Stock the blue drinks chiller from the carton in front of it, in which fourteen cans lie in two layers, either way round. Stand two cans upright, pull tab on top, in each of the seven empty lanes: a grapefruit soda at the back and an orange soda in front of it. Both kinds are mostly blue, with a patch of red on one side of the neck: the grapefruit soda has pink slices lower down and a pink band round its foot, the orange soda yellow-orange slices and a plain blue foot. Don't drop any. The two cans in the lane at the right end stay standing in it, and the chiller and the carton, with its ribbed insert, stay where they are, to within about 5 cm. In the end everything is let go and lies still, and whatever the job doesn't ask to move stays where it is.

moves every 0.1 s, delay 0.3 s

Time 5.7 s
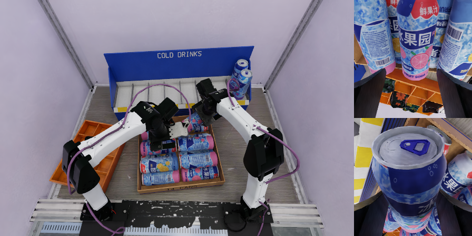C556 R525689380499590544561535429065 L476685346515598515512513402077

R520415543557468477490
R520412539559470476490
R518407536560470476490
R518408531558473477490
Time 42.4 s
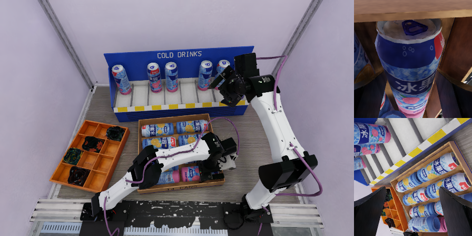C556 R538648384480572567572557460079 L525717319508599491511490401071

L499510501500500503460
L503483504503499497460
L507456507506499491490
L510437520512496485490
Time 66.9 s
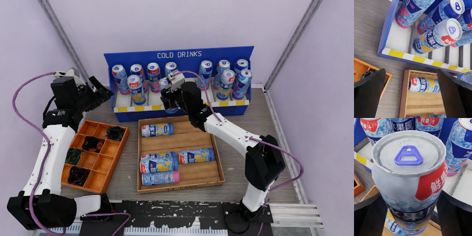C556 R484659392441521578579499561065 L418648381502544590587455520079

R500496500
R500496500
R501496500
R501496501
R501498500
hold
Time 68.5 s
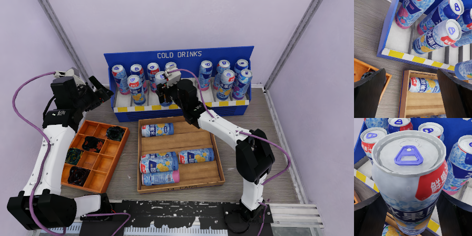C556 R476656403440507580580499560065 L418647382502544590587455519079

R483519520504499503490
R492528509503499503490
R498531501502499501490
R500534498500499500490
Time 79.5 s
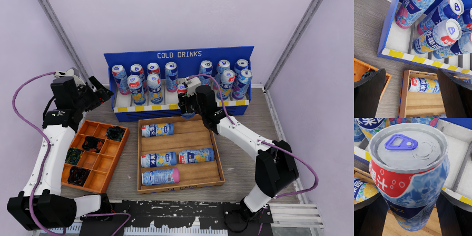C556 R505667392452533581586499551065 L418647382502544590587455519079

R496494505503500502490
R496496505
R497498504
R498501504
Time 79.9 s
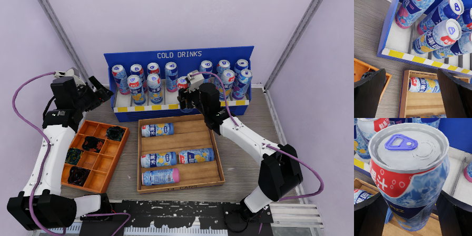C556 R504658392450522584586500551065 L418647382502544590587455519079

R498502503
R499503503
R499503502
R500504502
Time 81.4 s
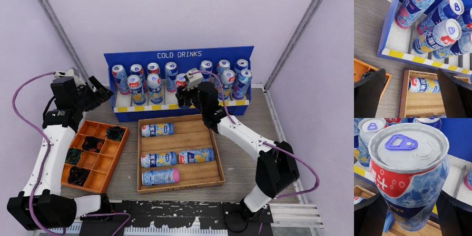C556 R501656396449516585586500551065 L418647382502544590587455519079

R472508542508499504490
R477508534508499504490
R487523517504499502490
R494537505501499500490
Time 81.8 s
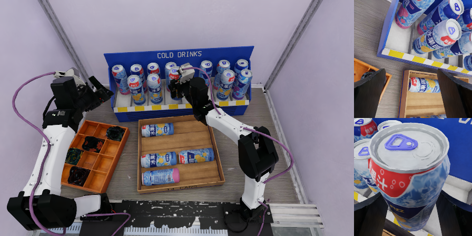C556 R491660414449506586586500551065 L418647382502544590587455519079

R499538498499499499490
R501539494498499498490
R503550491493499495490
R504561490488499492490
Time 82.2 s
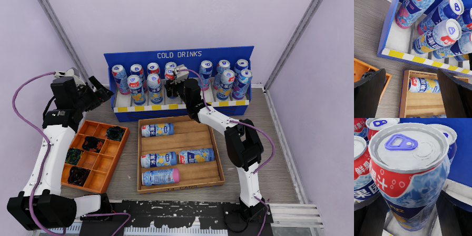C556 R488668419449503586586500551065 L418647382502544590587455519079

R506569487485499490516
R507574485482499488516
R510561481485499490515
R512554477485499490500
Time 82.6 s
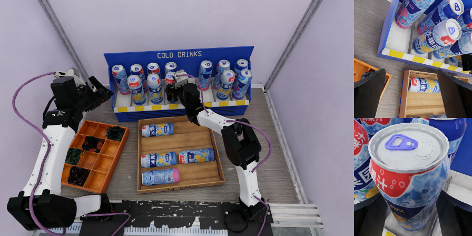C556 R488674418449506586586500551065 L418647382502544590587455519079

R520555465484498488500
R527551454483498486500
R526551439481495480500
R521554432479491474500
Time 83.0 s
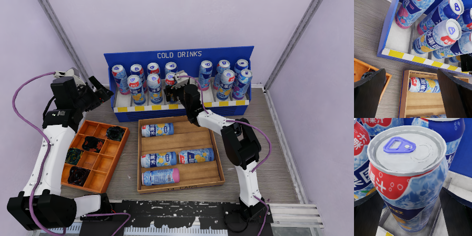C556 R488675418449504586586500551079 L418647382502544590587455519079

R513561425475487468500
R508573420470484462500
R506578414468482458500
R507579409467481455500
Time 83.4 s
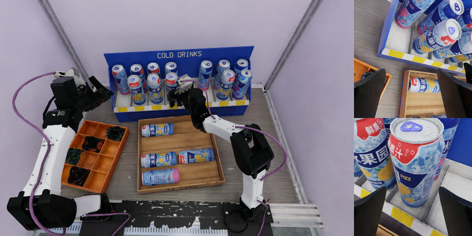C556 R492670404446509583583495555079 L418647382502544590587455519079

R508577405467479454500
R509569404468478454500
R512567401469476453500
R517568397468475451500
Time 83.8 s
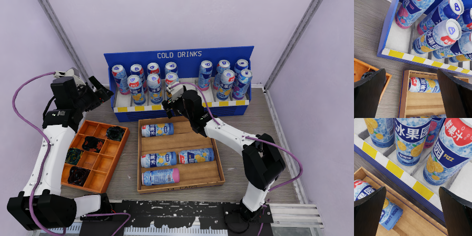C556 R486673386438534571570484569079 L418647382502544590587455519079

R523571392468474448500
R528571390468473446500
R531575391468472444500
R536580392468472441500
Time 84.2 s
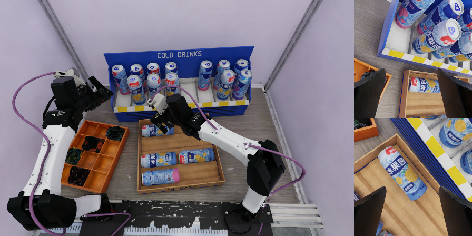C556 R478674367436555553551479583079 L418647382502544590587455519079

R537580395471472442500
R536572398474472444500
R535561412479476452500
R533552427483480458500
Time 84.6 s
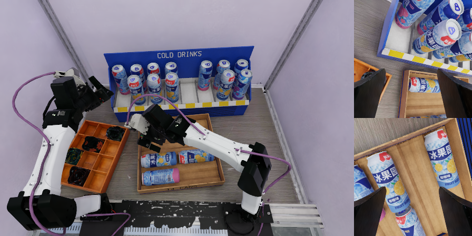C556 R468681339447581524517482597079 L418647382502544590587455519079

R543544450486487464500
R550537469488493468500
R555533481490496471500
R553531484491497473500
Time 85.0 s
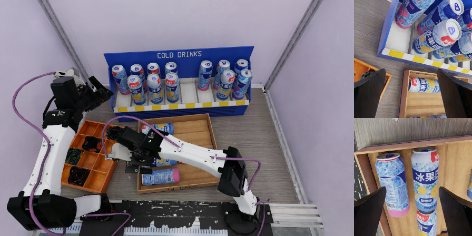C556 R461688321460591508494488599079 L418647382502544590587455519079

R551531486491497474500
R551530486491498474500
R549529486491498475500
R545526486492498477500
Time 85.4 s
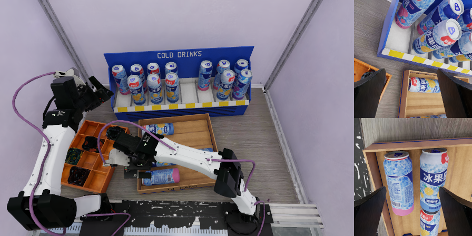C556 R461689318464593506491490599079 L418647382502544590587455519079

R541520487493499480500
R534512490494500485500
R526505492496500489500
R519500494497500492500
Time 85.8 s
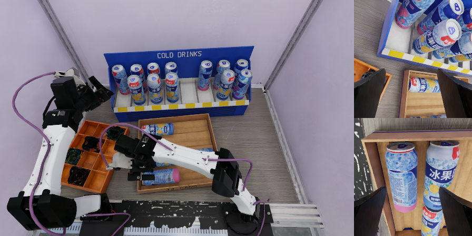C556 R466694316473596502488495599079 L418647382502544590587455519079

R514498495498500494500
R509497496499500496500
R504497498
R500497499
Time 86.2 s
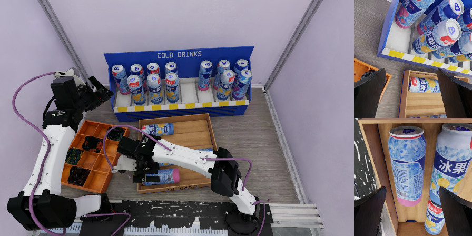C556 R472697315482598498487500599079 L418647382502544590587455519079

R498497501
R497497501
R497497502
R497497501
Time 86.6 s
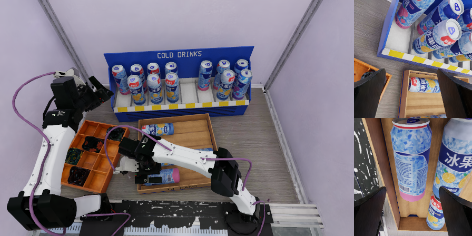C556 R474697314486599497487502599079 L418647382502544590587455519079

R497497502
R497497501
R497497502
R497497501
R497497502
R497498501
R498498501
R498499501
hold
R499506501500500499500
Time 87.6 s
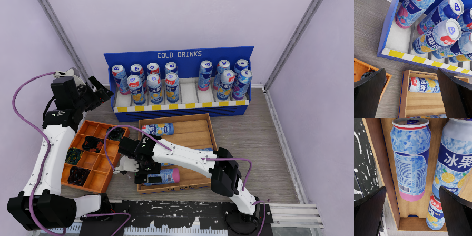C556 R474697314485599497487501599079 L418647382502544590587455519079

R500513501499500497500
R502526500498500493500
R503537499497500490500
R504545498496500488500
R506546498496500487500
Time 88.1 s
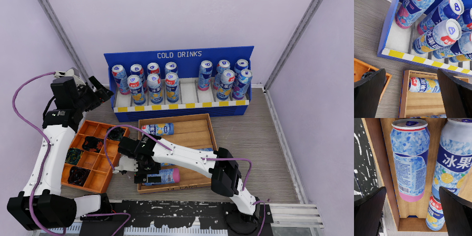C556 R473697314485599497487501599079 L418647382502544590587455519079

R507541497496500488491
R508537497496500489491
R509533496497500490494
R510531495497500490500
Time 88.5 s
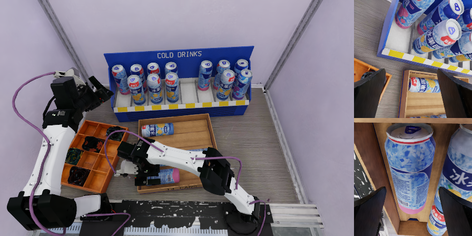C556 R474707314494600494487506599078 L418647382502544590587455519079

R510524495497500492500
R510520496497500493500
R509515497498500494460
R509513496498500494460
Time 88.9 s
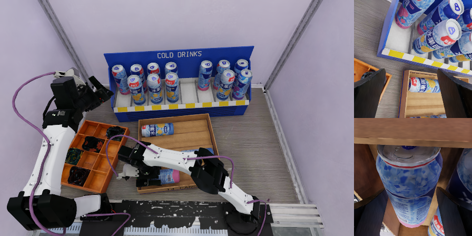C556 R475716313502600491488509599071 L418647382502544590587455519079

R509513496498500494460
R509512498499500494460
R510487500502501498460
R511461502505503502490
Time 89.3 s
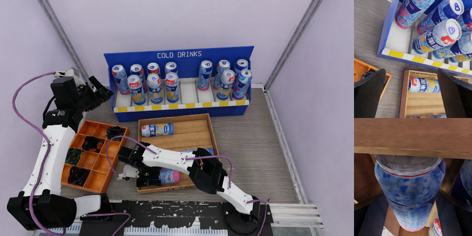C556 R475716313502599490488510599065 L418647382502544590587455519079

R513445514511510504490
R515429526516516506490
R510414544523523513490
R504406558528526520490
R507412572530530527490
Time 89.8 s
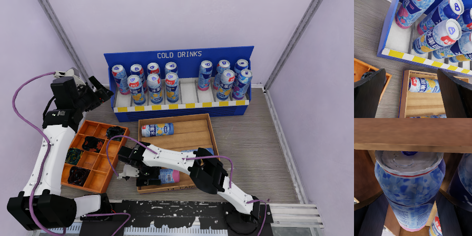C556 R475714314501600493491507599065 L418647382502544590587455519079

R512421580531532531490
R523430583530532534490
R532436584530532535490
R537437584530532537490
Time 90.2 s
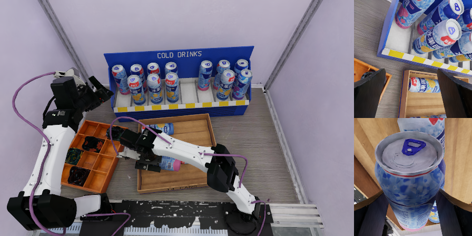C556 R476693331484597518518484597065 L418647382502544590587455519079

R537433586533532540490
R536424588536531543490
R536416589539530545490
R538410587541529547490
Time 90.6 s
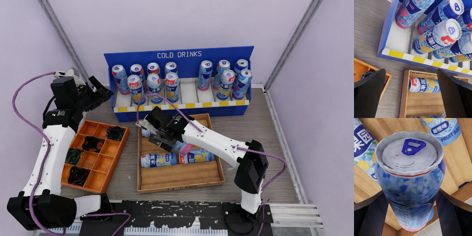C556 R490685350473587541548475584065 L418647382502544590587455519079

R540404584543528548490
R546409574542526545490
R550413566542524542490
R545427553536520534490
